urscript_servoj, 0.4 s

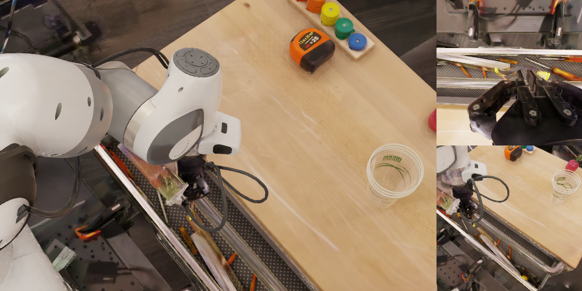R joints -3 -11 14 -160 -2 137 9, 305 45 32, -23 -12 -97, -5 99 -11, 15. Camera 73 -373 1231, 26 34 -90, 80 -61 0
servoj([-0.0530, -0.1921, 0.2505, -2.8001, -0.0359, 2.3864, 0.1643])
rq_move(212)

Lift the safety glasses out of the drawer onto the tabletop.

servoj([-0.0620, -0.0659, 0.2356, -2.5709, -0.0352, 2.2865, 0.1474])
rq_move(162)
